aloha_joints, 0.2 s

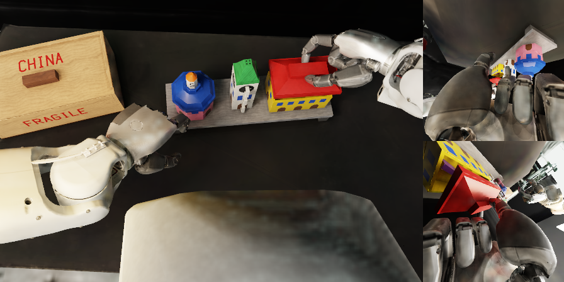R joints 84 -51 -2 77 -76 6 16, 526 -136 166, -7 65 -76, -99 -11 0, 25, tips -53 -74 199, -51 -108 200, -28 -75 100, -8 -78 93, 10 -86 82. L joints 118 -61 -53 128 -97 -18 -30, 366 114 143, 16 -28 -94, 97 -15 21, 40, tips -50 71 197, -48 121 197, -26 77 97, -6 79 93, 13 86 84. Camera 175 37 783, 30 2 -96, 6 -100 0
[2.060, -1.069, -0.924, 2.229, -1.687, -0.316, -0.532, 0.39, -0.050, 0.071, 0.197, -0.048, 0.121, 0.197, -0.026, 0.077, 0.097, -0.006, 0.079, 0.093, 0.013, 0.086, 0.084, 1.459, -0.897, -0.039, 1.353, -1.334, 0.106, 0.276, 0.27, -0.053, -0.074, 0.199, -0.051, -0.108, 0.200, -0.028, -0.075, 0.100, -0.008, -0.078, 0.093, 0.010, -0.086, 0.082]

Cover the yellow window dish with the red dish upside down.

[2.060, -1.069, -0.924, 2.229, -1.687, -0.316, -0.532, 0.43, -0.050, 0.072, 0.197, -0.048, 0.121, 0.197, -0.026, 0.077, 0.097, -0.006, 0.079, 0.093, 0.013, 0.086, 0.084, 1.433, -0.851, -0.052, 1.275, -1.347, 0.085, 0.326, 0.00, -0.053, -0.074, 0.199, -0.051, -0.109, 0.200, -0.028, -0.075, 0.100, -0.008, -0.078, 0.093, 0.010, -0.086, 0.082]
